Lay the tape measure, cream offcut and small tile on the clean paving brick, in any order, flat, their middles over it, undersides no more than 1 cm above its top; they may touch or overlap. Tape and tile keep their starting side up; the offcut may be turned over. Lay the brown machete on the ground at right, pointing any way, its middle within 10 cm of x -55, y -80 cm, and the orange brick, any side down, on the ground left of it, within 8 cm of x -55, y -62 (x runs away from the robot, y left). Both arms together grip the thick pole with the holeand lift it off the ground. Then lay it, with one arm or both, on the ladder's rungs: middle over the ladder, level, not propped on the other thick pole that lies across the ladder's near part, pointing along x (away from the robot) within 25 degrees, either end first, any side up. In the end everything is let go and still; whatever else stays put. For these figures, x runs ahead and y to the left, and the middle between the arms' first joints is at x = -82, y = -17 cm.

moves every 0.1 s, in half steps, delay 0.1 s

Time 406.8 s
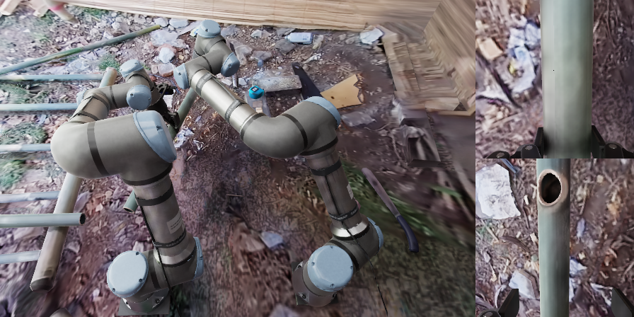C555 R456711483471595509591530473088 L435732443530595492591469473046

R507490491
R503496494
hold
hold
hold
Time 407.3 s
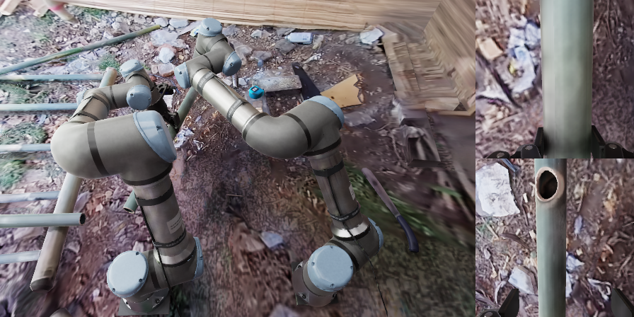C555 R457709481471595509591530473088 L435732443530595492591469473046

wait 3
L491500507
L465498525500498502490
L424496550501494506490
L375496579501490510490
L320496604503488512490
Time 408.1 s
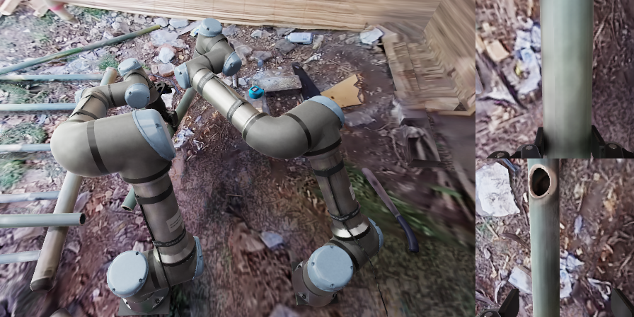C555 R457709481471595509591530473088 L432732446529595493592470474046

L268496622502484516490
L305498598503488512490
L270500599503484514490
L235506593502482516490
L281504572503486514490
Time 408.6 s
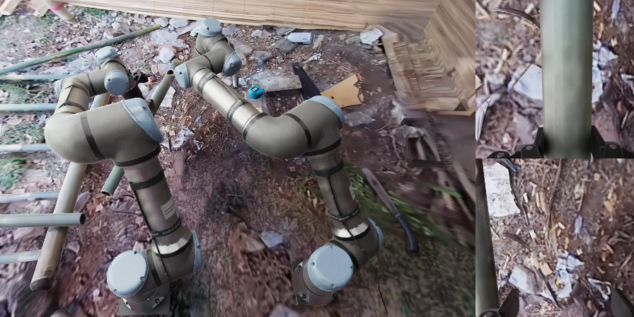C555 R457709481471595509591530473088 L402731462523597496595477480046

L240510567500484516490
L209514554500482518490
L261512539501486514490
L228518526498482516490
L210524508498482518490
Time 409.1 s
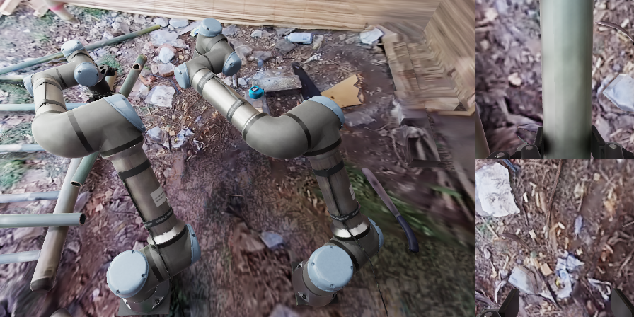C555 R457709481471595509591530473088 L364733472515599498598485488046

L267520502499484514490
L250524486498484516490
L248526470496484516490
L243528457496482516490
L301524461497486514490
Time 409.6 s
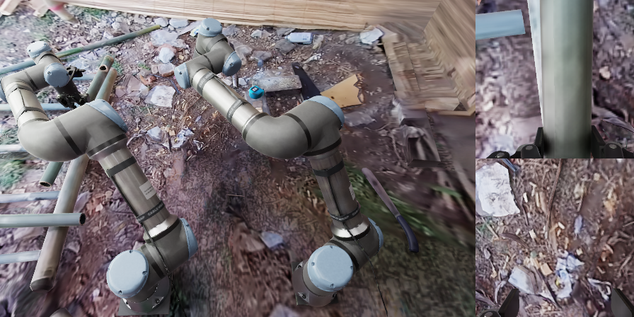C555 R457709481471595509591530473088 L326736472507600498600493497046

L320522455497488512490
L352520456497490510490
L383516464497492508490
L418510473497494506490
L452506483
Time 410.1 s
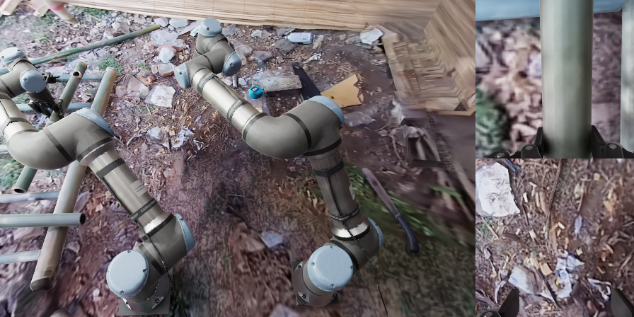C555 R457709481471595509591530473088 L299739466501600496600499503046

L475504491
L486502495
L494500497
L496500498
hold
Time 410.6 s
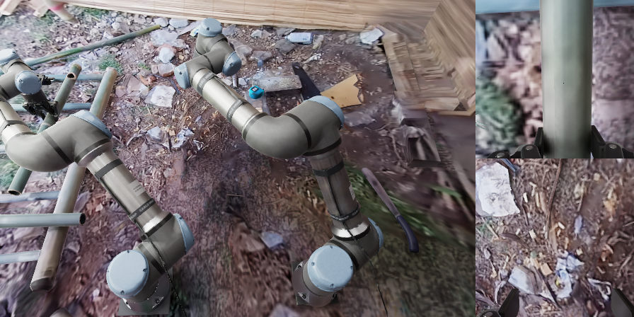C555 R457709481471595509591530473088 L295740464500600496600500505046

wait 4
L500502502
L500504502
L500506502
L500506500
L502506500
L502508500
L502508500
L502504500
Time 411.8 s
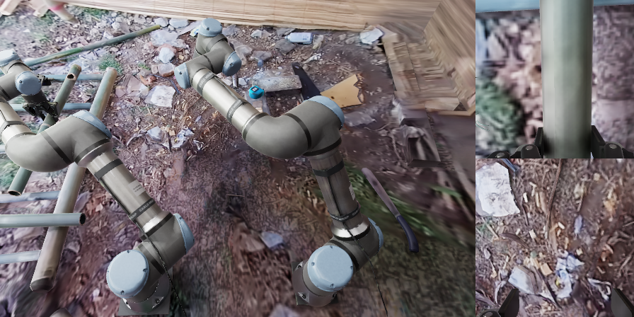C555 R457709481471595509591530473088 L294741464500600496600500505046

L500504502
L500506500
L500506502
L500506500
L502508500
L502508500
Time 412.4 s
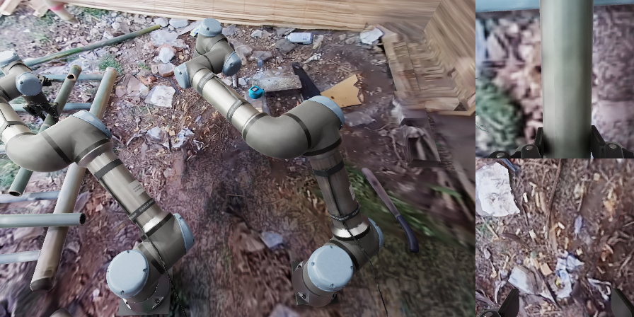C555 R457709481471595509591530473088 L294742464500600496600500505046

L502508500
L502508500
L502510500
L500510500
L500508500
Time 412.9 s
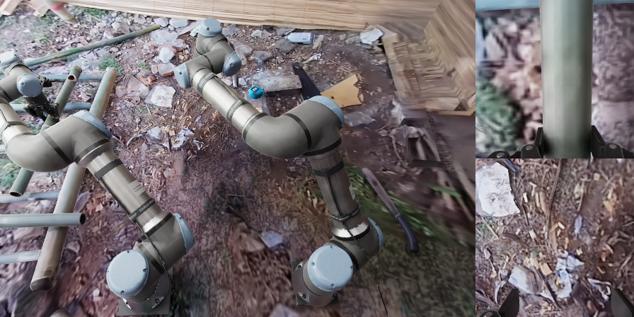C555 R457709481471595509591530473088 L294743464500600496600500505046

L500508500
L502508500
L502510500
L502508500
L500508500
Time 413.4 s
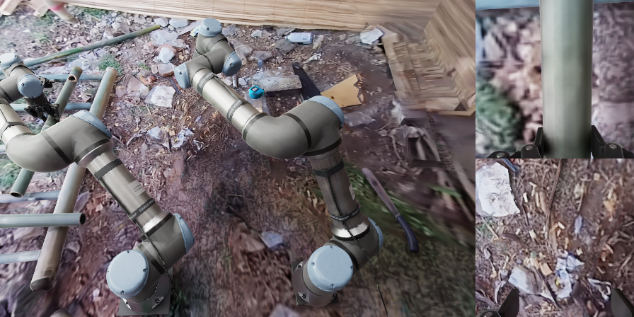C555 R457709481471595509591530473088 L294744464500600496600500505046

L500508500
L500508502
L500508500
L500508500
L502508500
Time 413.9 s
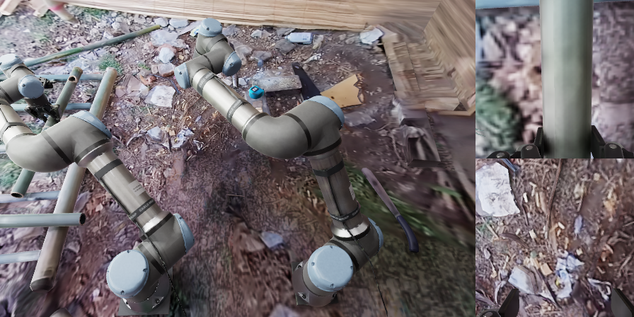C555 R457709481471595509591530473088 L294745464500600496600500505046

L502510500
L502508500
L502508500
L502508500
L500508500
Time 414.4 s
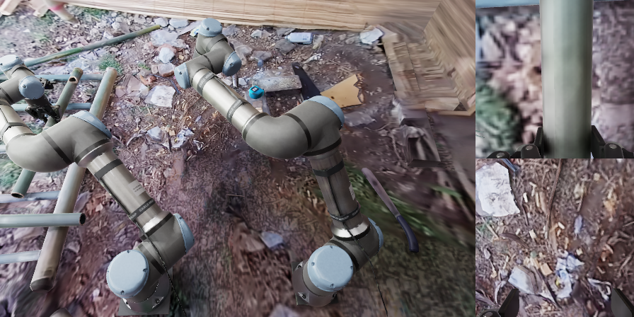C555 R457709481471595509591530473088 L294746464500600496600500505046

L500508500
L502508500
L502510500
L502510500
L500500500
hold
L500498500
L502496498
hold
L502498498500500500540
L502498498500500500540
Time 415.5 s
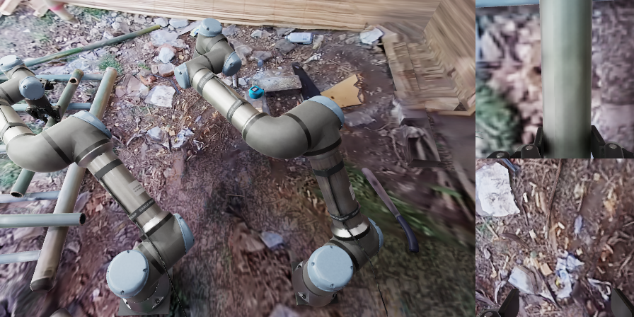C555 R457709481471595509591530473088 L294746464500600496600500505046

L502496498500500500540
L502496500500500500540
L500496500500500500538
L500496500500500500523
L500476502500500500508
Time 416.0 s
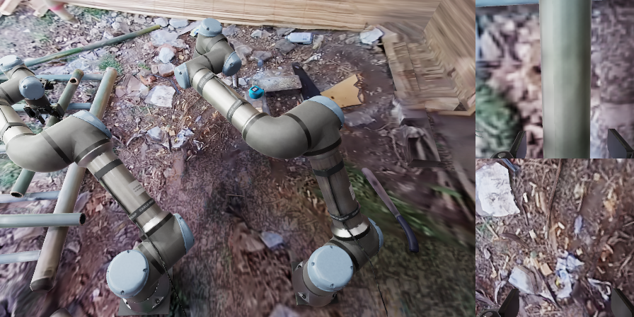C555 R457709481471595509591530473088 L295746464500600496600500505083

L500456502
L504420496
L511392491
L523374474
L534366461
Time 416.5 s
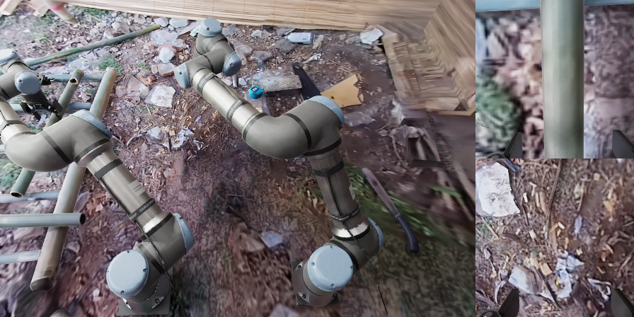C555 R457709481471595509591530473088 L295738463500600496600500505087

L537378456
L537396456
L526428466
L516456478
L509476487
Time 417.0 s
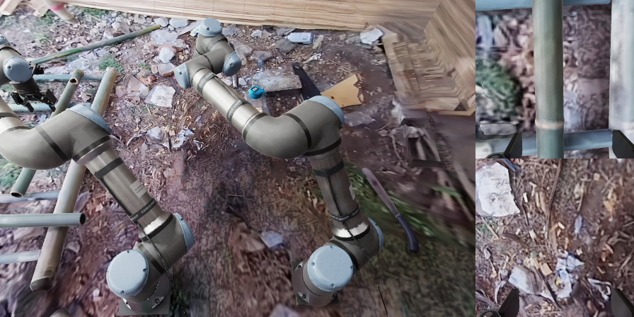C555 R457709481471595509591530473088 L300720458500600496600500505087

L505490492
L500496496
hold
hold
hold
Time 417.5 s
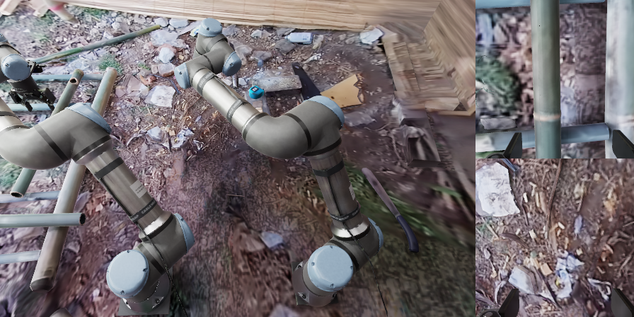C555 R457709481471595509591530473088 L301718457500600496600500505087

hold
hold
hold
hold
hold
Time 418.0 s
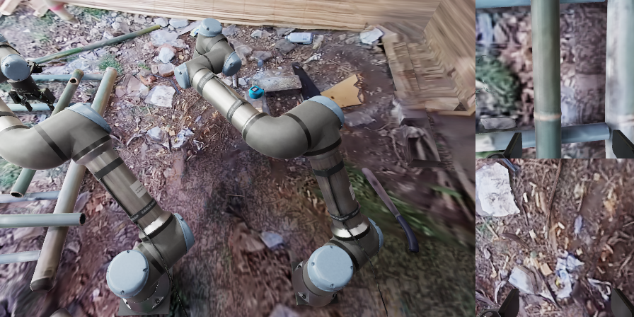C555 R457709481471595509591530473088 L301718457500600496600500505087

hold
hold
hold
hold
hold
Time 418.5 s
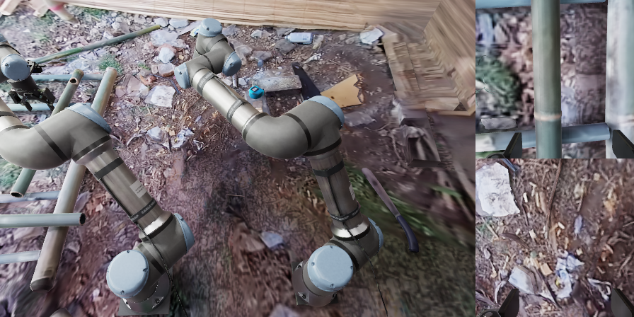C555 R457709481471595509591530473088 L301718457500600496600500505087

done
